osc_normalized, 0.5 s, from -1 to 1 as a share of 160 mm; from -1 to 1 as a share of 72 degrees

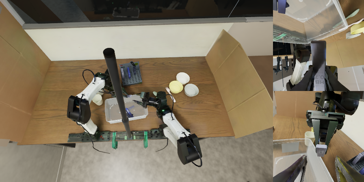R 211 -47 226, 33 94 -10, 92 -30 24, 43. L 241 14 196, -25 -78 -58, 89 -42 18, 18. Camera -166 -43 1007, 48 -2 -88, -4 -100 0

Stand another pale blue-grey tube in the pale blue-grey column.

[0.096, 0.131, 0.014, 0.076, -0.022, -0.039, 0.06, 0.004, 0.003, -0.003, 0.000, 0.005, 0.003, 0.71]
